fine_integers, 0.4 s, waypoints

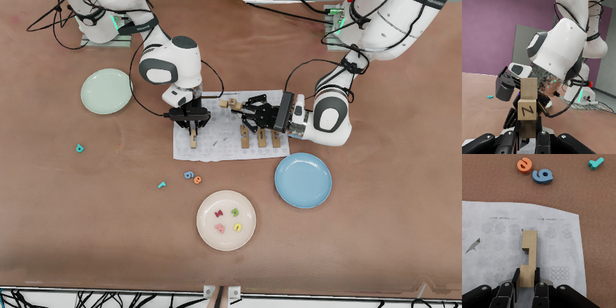R 453 -118 23, 40 -1 -92, 6 -100 4, 20. L 436 36 177, -27 -96 -2, -95 27 14, 20. Camera 876 25 1043, -31 0 -95, -1 100 0
45314,-11838,2266,30490,1037,6294,1987,43552,3591,17744,10954,-12567,8908,1980

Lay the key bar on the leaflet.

44905,-11665,2431,30610,1125,6585,2,43552,3591,17745,10971,-12566,8899,0
